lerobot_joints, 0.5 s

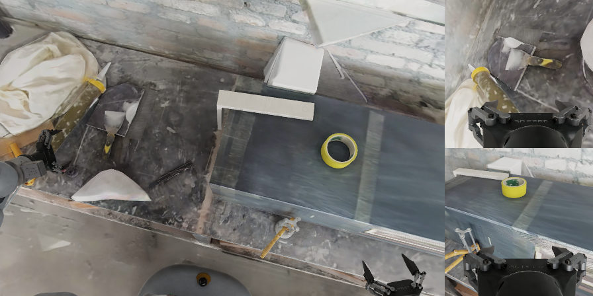R joints -142 47 110 120 54 -31 -50, 302 -464 285, 75 32 -58, 38 -92 -1, 102. L joints 116 -25 -70 -103 -1 10 44, 446 507 112, 63 -13 -76, -75 -36 -56, 102. Camera 177 -73 1327, 29 7 -95, 22 -97 0
{"right_j1.pos": -141.7, "right_j2.pos": 47.5, "right_j3.pos": 110.2, "right_j4.pos": 120.3, "right_j5.pos": 54.0, "right_j6.pos": -31.1, "right_j7.pos": -49.8, "right_grip.pos": 100, "left_j1.pos": 115.8, "left_j2.pos": -25.4, "left_j3.pos": -69.5, "left_j4.pos": -103.3, "left_j5.pos": -0.7, "left_j6.pos": 9.6, "left_j7.pos": 44.2, "left_grip.pos": 100}

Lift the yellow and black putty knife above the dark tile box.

{"right_j1.pos": -141.7, "right_j2.pos": 47.5, "right_j3.pos": 110.2, "right_j4.pos": 120.3, "right_j5.pos": 54.0, "right_j6.pos": -31.1, "right_j7.pos": -49.8, "right_grip.pos": 100, "left_j1.pos": 121.5, "left_j2.pos": 4.1, "left_j3.pos": -56.1, "left_j4.pos": -96.2, "left_j5.pos": 7.8, "left_j6.pos": -2.6, "left_j7.pos": 27.0, "left_grip.pos": 100}
